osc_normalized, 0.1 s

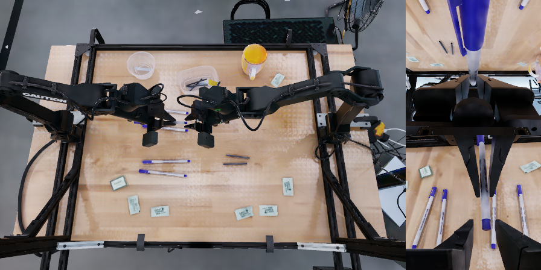R -3 36 152, 1 79 -62, 100 -1 -1, 20. L -2 86 154, 0 -76 -65, 100 -1 0, 8. Camera -309 -17 972, 31 1 -95, 1 -100 -1

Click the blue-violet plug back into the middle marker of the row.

[0.000, -0.002, 0.002, 0.000, 0.000, 0.000, 0.48, -0.002, 0.010, -0.010, 0.002, -0.002, -0.007, 1.00]
